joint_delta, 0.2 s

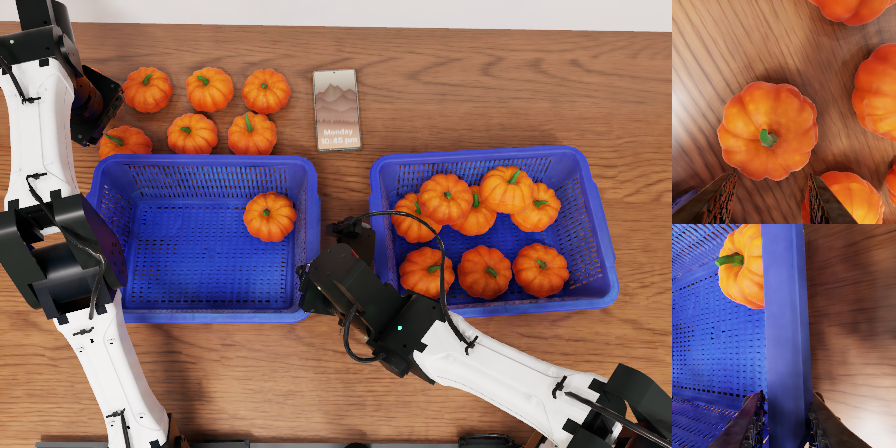R joints 52 91 47 -2 4 59, 266 64 95, 50 49 -72, 1 -83 -56, 17. L joints 14 139 133 -72 0 -46, 500 391 109, 21 7 -98, 87 -47 15, 36. Camera 46 35 896, 35 -1 -94, 1 -100 1

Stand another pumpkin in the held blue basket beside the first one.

R500498497507499501483 L498509488503506493499
